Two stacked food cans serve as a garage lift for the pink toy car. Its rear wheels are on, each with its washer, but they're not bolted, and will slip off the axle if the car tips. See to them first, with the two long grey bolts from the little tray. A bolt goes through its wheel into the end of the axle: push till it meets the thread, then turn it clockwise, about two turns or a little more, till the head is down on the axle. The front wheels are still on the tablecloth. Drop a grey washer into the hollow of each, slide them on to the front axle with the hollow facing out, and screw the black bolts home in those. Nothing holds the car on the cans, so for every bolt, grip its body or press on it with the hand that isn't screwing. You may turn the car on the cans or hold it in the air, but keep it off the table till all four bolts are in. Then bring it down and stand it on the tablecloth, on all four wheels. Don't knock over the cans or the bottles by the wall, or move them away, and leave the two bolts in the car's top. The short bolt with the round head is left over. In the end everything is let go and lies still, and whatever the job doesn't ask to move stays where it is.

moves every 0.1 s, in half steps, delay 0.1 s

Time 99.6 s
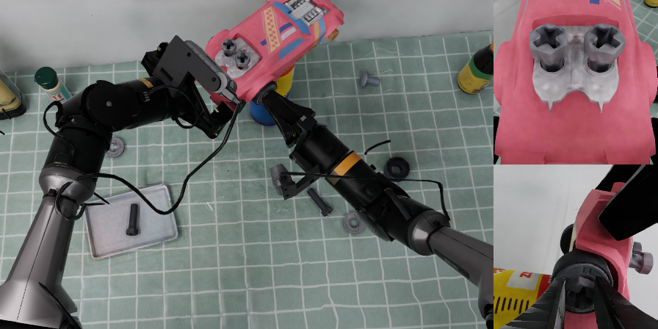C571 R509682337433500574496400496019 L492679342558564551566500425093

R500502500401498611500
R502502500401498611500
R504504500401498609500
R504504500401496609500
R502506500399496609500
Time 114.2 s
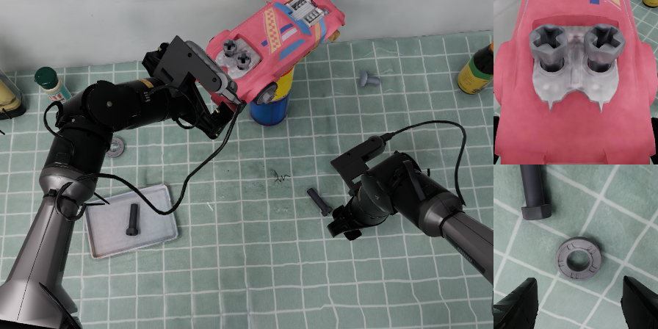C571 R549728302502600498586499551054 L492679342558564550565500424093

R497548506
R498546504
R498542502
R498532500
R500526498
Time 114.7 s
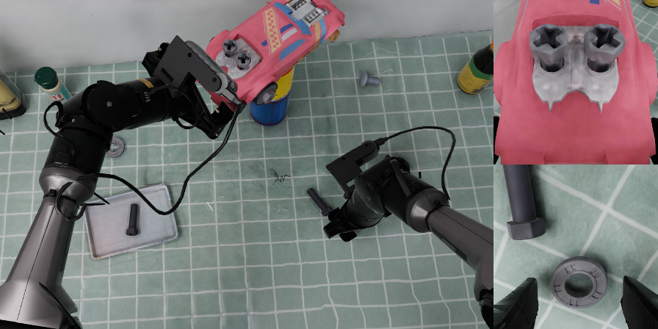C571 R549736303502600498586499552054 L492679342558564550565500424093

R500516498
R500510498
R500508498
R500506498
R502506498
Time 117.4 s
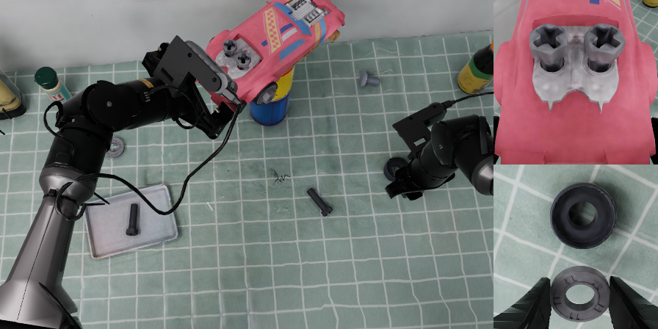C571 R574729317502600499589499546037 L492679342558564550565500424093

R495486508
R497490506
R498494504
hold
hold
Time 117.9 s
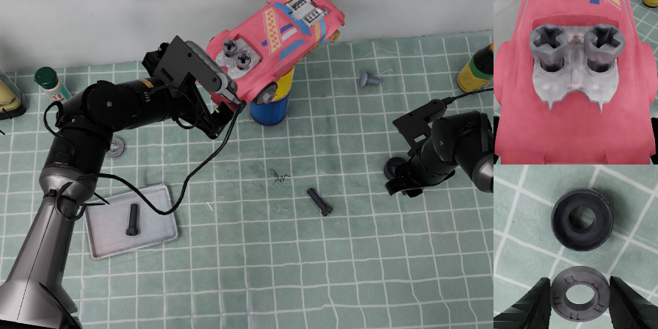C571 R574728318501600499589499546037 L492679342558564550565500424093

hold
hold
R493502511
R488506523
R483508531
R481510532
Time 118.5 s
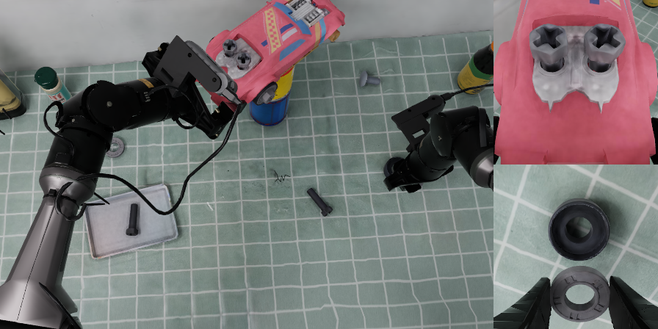C571 R573728321501600499589499546037 L492679342558564550565500424093

R481510530
R481510530
R486514523
R488518517
R493518507
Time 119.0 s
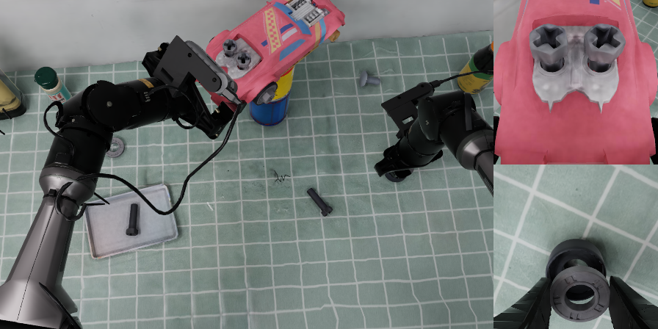C571 R570730327501600499588499547037 L492679342558564550565500424093

R494516503
R496510504
R496506502
R496504504
R496504504
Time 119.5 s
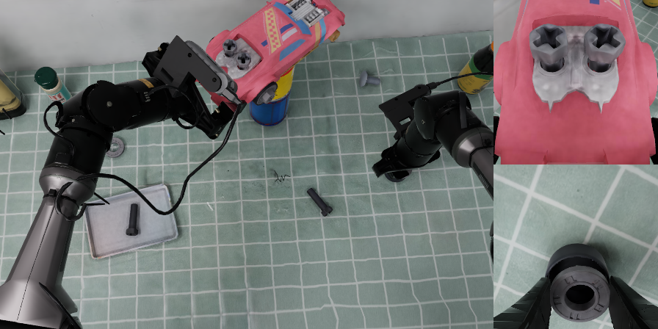C571 R570732327502600497588500547037 L492679342558564550565500424093

R496504504
R496502504
R496502502504502500520
R498502502502500500520
R498502500502500500512
hold
R500502496
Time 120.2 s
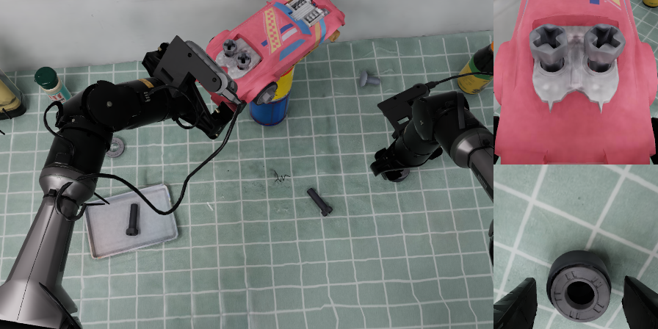C571 R569733328501600499589499546055 L492679342558564550565500424093

hold
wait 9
R500496502
R500492504
R500492502500536502500
R500494502500570502500
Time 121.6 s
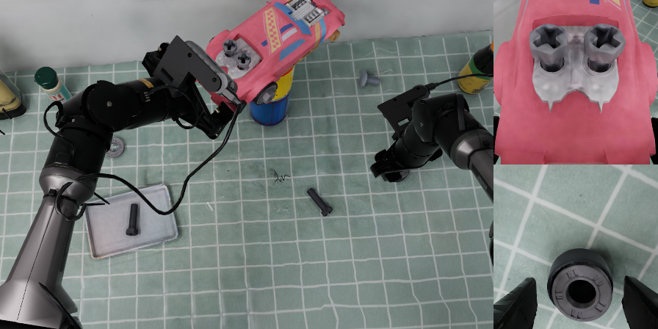C571 R569733327501600499589499545055 L492679342558564550565500424093

R500494504500598502500
R500494502500608502500
R500494502500610502500
R498496504500610502500
R498496504500574500500
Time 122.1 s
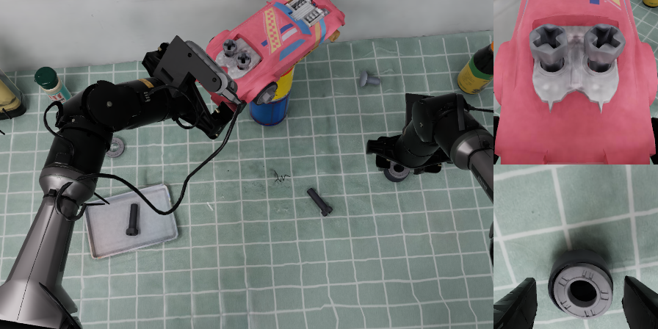C571 R570733328500600499598499480055 L492679342558564550565500424093

R500494504500540500500
R500496502498512500500
R502496502
R500496502498500500495
R500498500498498500495
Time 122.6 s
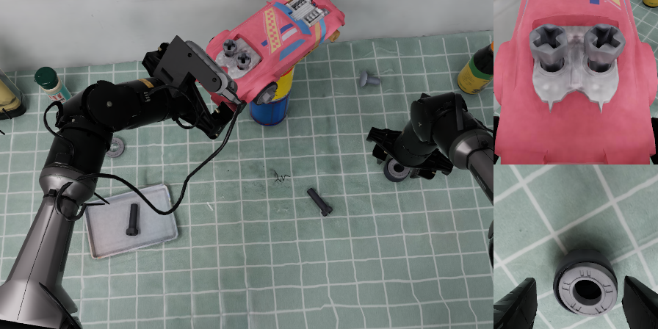C571 R569732328500600500590500456054 L492679342558564550565500424093

R500500500498498500494
R500500498498500500494
R500500498498500500494
R500502498498500500494
R500502500500500500494
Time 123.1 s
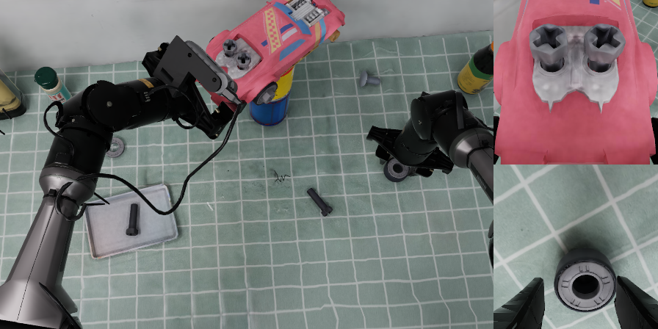C571 R569732328500600500590500456044 L492679342558564550565500424093

R500504500500500500494
R500502500500500500495
hold
hold
hold
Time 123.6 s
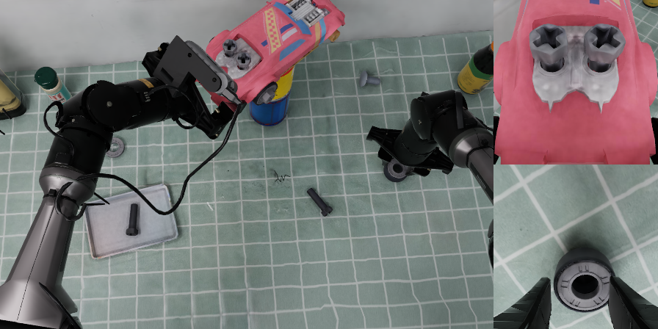C571 R569732328500600499590499456037 L492679342558564550565500424093

hold
R500502500500500500520
R500502500500500500520
R500500500500500500511
hold
hold
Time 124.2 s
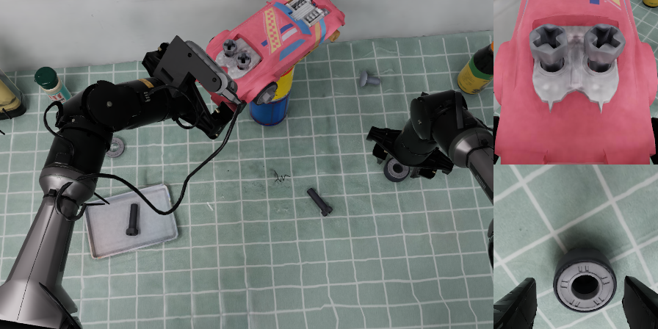C571 R569732328500600499590499456055 L492679342558564550565500424093

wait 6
R502506500
R504512498
R506516497
R511520495
R508516497
R508510499
R506506499
R506506499
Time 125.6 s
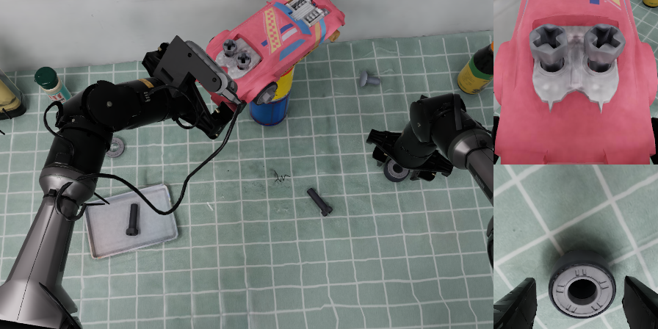C571 R569734327500600499590499457055 L492679342558564550565500424093

R506506499500502500480
R506506499500502500480
R506504499500500500488
R504504498500500500492
R504504498500500500493
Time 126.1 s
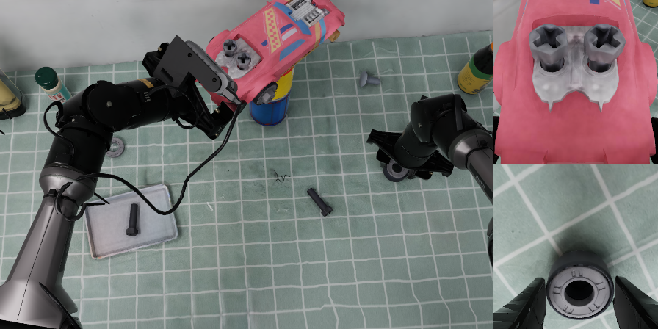C571 R570734327500600499590499457043 L492679342558564550565500424093

R504502498500500498493
R504478500
R502452502
R497422512510496499490
R490394523524488500490
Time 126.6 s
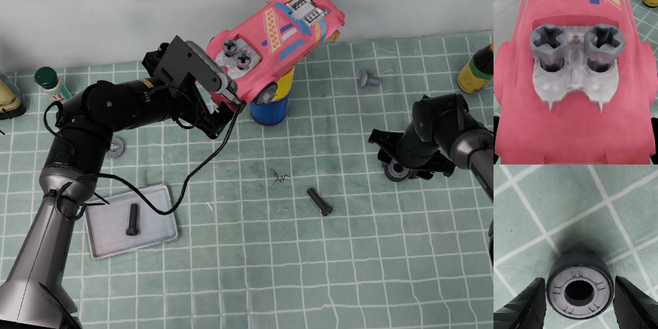C571 R570732327500600499590499456043 L492679342558564550565500424093

R480406538542480500490
R472432546550474499490
R463452547556472501490
R457460546558470501490
R454454544558468503490
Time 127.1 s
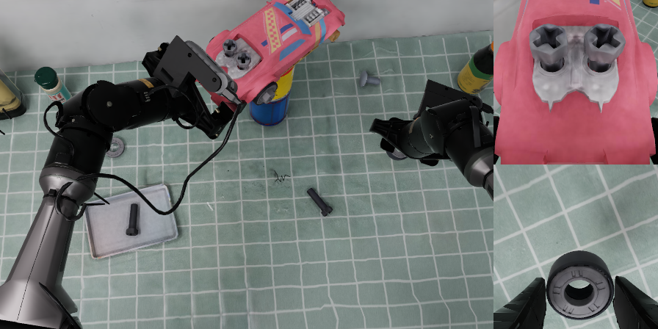C571 R567720334497596528595511470043 L492679342558564550565500424093

R450446542560466504490
R446440539560466506490
R444436537560466506490
R448432537560466506490
R450428538560466506490
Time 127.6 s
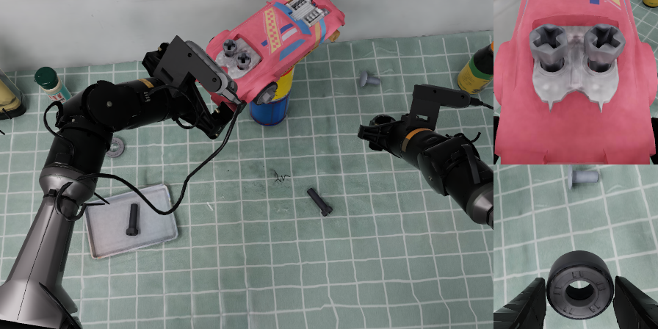C571 R560714340487581557598520494043 L492679342558564550565500424093

R448426537560466506490
R446424537560464506490
R450424538560464504490
R454424536560464504490
R460430538558464503490
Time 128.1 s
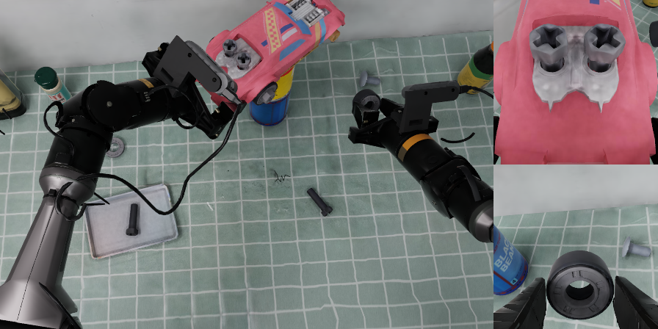C571 R551704346468555577595521524043 L492679342558564550565500424093

R464438537556466503490
R469444533556464505490
R471446529556464505490
R474450520552466507490
R475450512547468508490
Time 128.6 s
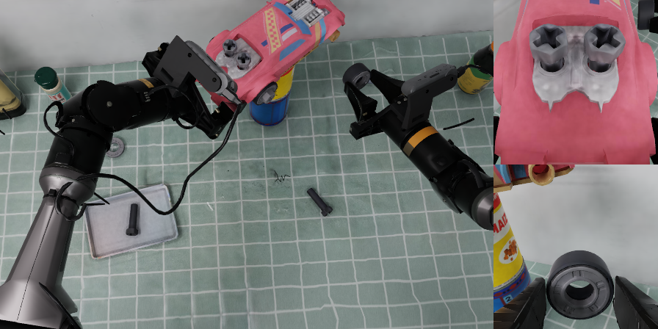C571 R547697353449525582586511550043 L492679342558564550565500424093

R477448510541472508490
R477450508537476508490
R475454512528482507490
R472458515522486504490
R477466514514492503490
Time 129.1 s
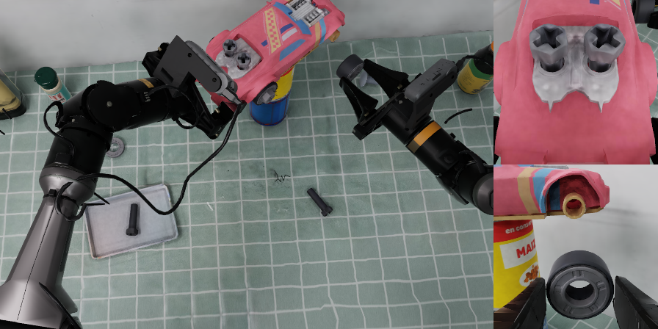C571 R543692354435505576576503565043 L492679342558564550565500424093

R483472508510496501490
R486476505508496501490
R487478505508496501490
R487478505508496501490
R488478503506496501490
R490482501
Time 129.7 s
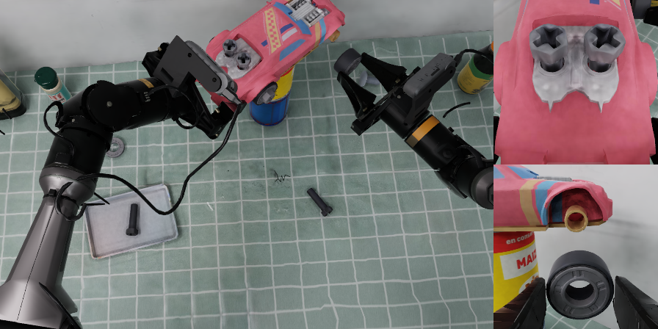C571 R542690356434502575575502566043 L492679342558564550565500424093

R492488501
R496490500
R498494500
hold
hold
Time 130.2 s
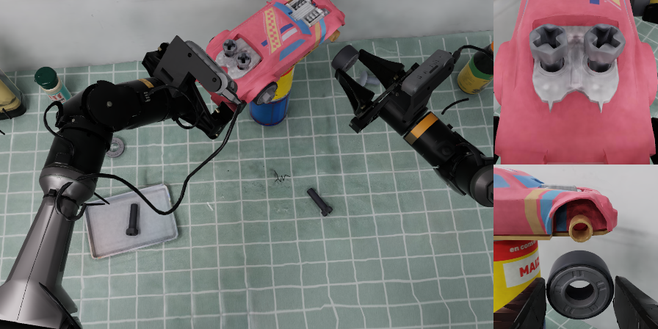C571 R541689356433501574574501567043 L492679342558564550565500424093

hold
hold
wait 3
R500492502
R500482504
R497474506
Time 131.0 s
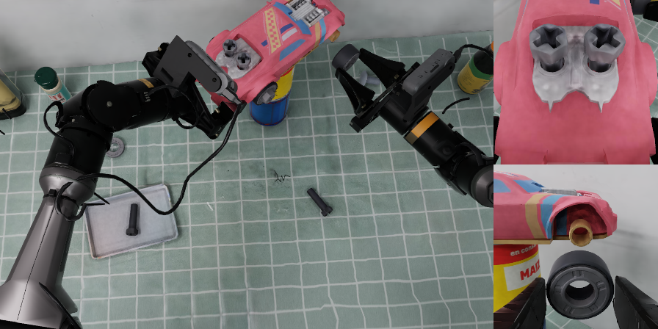C571 R541687356433501574574501567043 L492679342558564550565500424093

R497472506
R497476506
R497478506
R497490508500502500490
R495498508
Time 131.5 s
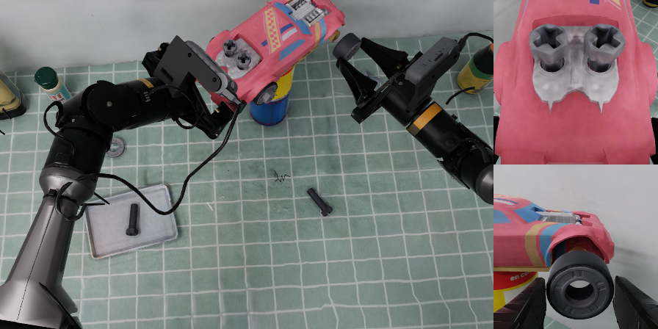C571 R541681358433500574574501567043 L492679342558564550565500424093

R495502508
R497504512
R499506512
R501510510
R503514508
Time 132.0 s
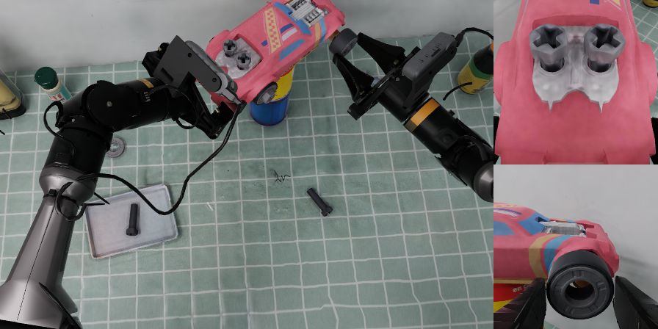C571 R539680358433499574574500567043 L492679342558564550565500424093

R503514506
R505514507
R505514507
R504512504
R502506502
hold
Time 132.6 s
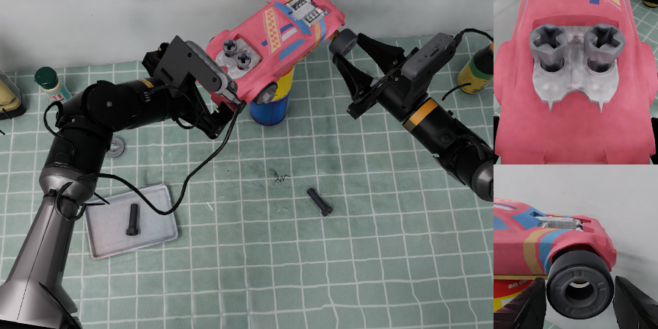C571 R540681359433500575575501567043 L492679342558564550565500424093

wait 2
R498502502
R496502504
R495500506
R493498507
R493496507
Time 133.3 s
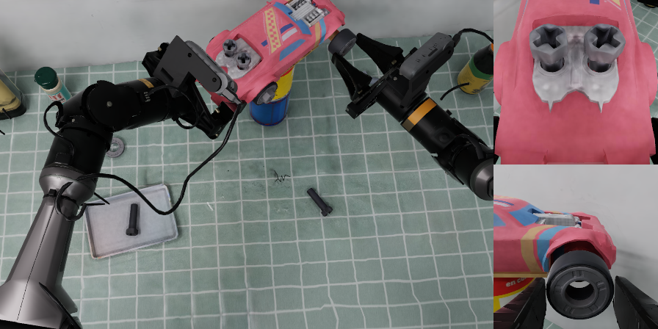C571 R539682359434501575575501566043 L492679342558564550565500424093

R493498509
R493498509
R491498511
R493500507
R497498506
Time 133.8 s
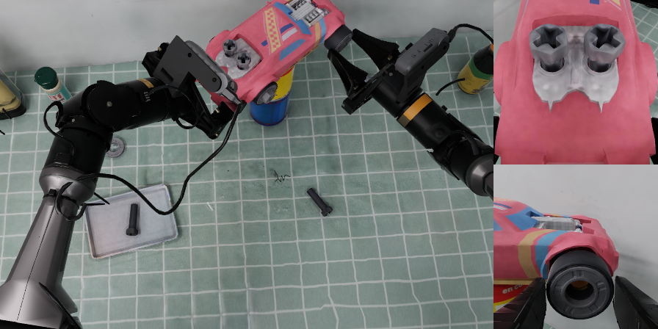C571 R538682361434501575575500566043 L492678342558564550566500424093

hold
hold
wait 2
R496498504
R493498505
R493498507
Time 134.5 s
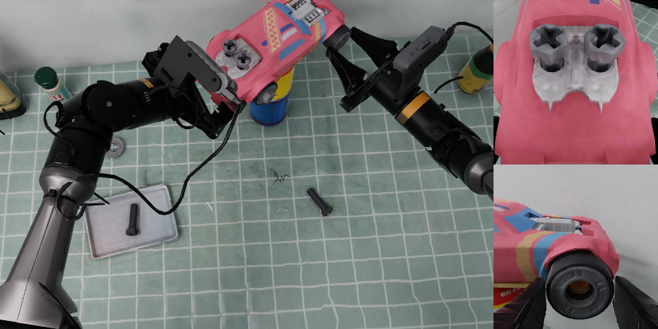C571 R537682362434501575575500566043 L492678342558564550566500424093

R493498507
R493500507
R493500507
R495500506
R498500504
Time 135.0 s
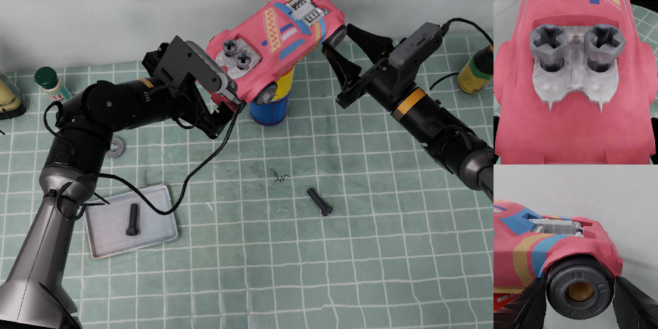C571 R536682363433501575575500567043 L492678342558564550566500425093

hold
hold
R500500502498500502514
R500500502498500502508
hold
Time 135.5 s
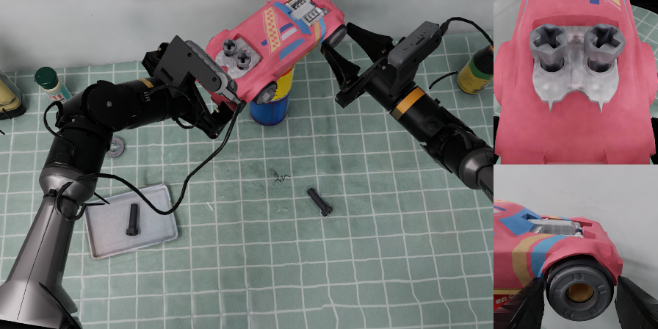C571 R535682364434501575575500566052 L492678342558564550566500425093

hold
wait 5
R509498491
R518498484
R520498478
R523494474
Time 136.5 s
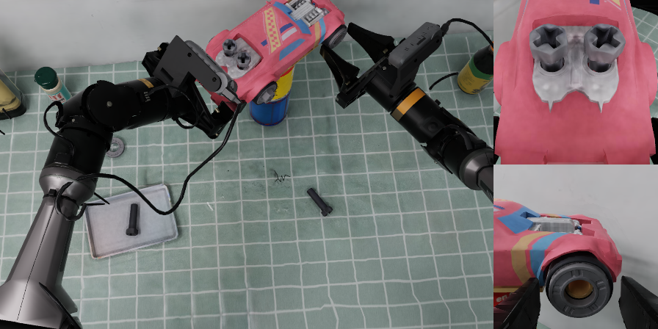C571 R537683363434502575575502566051 L492678342558564550566500425093

R516490479
R507488485
R503490488504498500495
R501490488504498500495
R501492490504498500494
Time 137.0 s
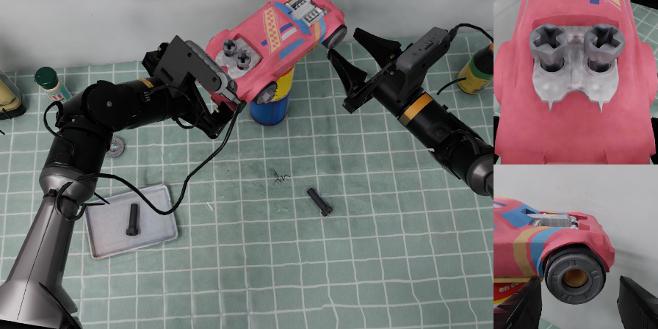C571 R538682361434502575575502566048 L492678342558564550566500425093

R501492490504498500494
R503492492504498500494
R502496496502500498494
R500498498502500498494
R500500500500500498494
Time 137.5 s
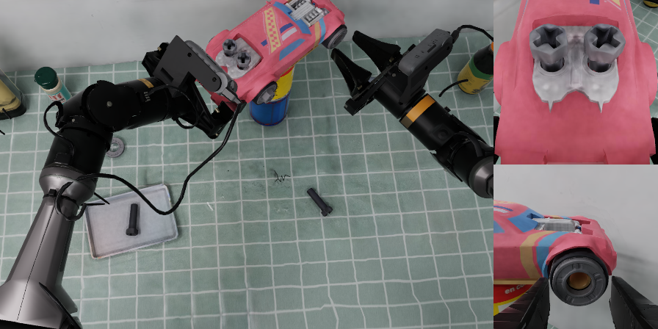C571 R539681360434501575575501566037 L492678342558564550566500425093

R500502500500500500494
R500502500500500500494
R500502500500500500495
hold
hold
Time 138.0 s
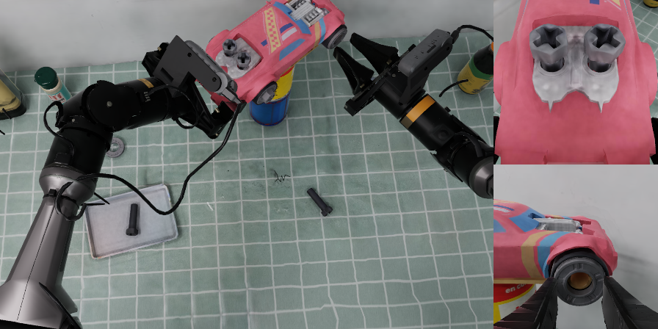C571 R539681360433501575575501567028 L492678342558564550566500425093

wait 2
R496500504
R493502505
R491502509
R489502511
R487500515
R489500515
R489502515
R490504517
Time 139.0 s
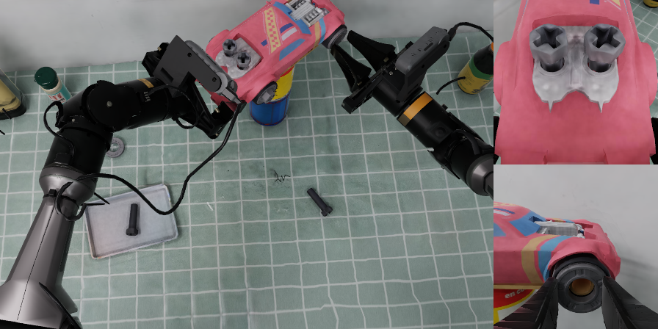C571 R537681361433500574574500567028 L492678342558564550566500425093

R493504515
R495504512
R497504510
R497504510
R504504504
R508504501
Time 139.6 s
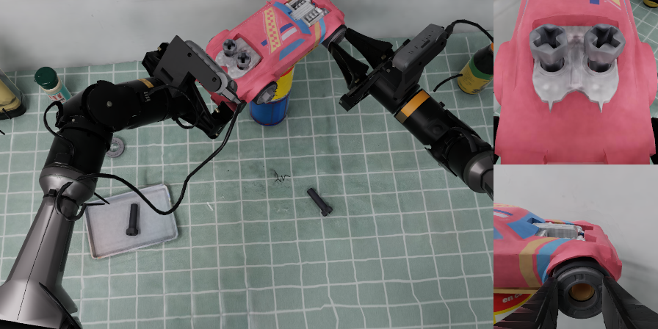C571 R537681362433500574574500567028 L492678342558564550566500425093

R508504499498502500523
R504504498496500500523
R502504498498500500512
hold
hold
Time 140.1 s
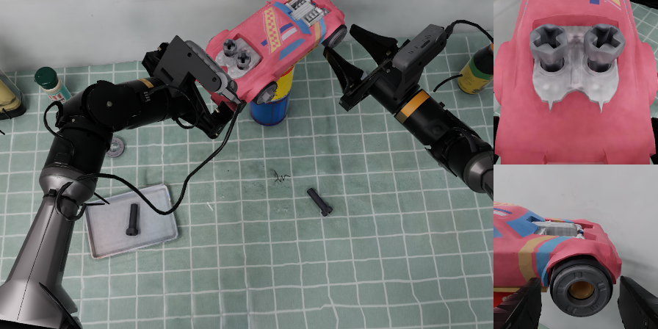C571 R537681362433500574574500567049 L492678342558564550566500425093

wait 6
R504500496
R507500493
R507500493500500500478
R502498496500500500478
R500496498500500502487
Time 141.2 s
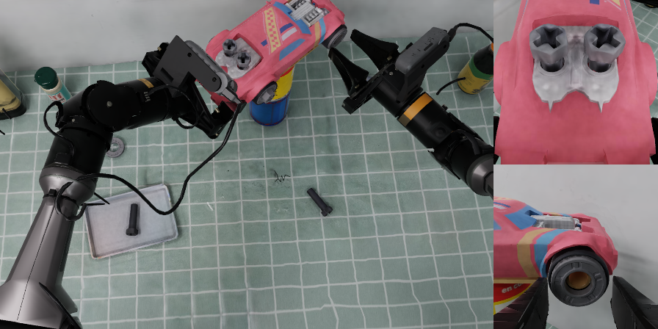C571 R538682361434501575575501566029 L492678342558564550566500425093

R498496498
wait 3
R496498502
R492498503
R489498505
R491498509
R491498511
R491498513
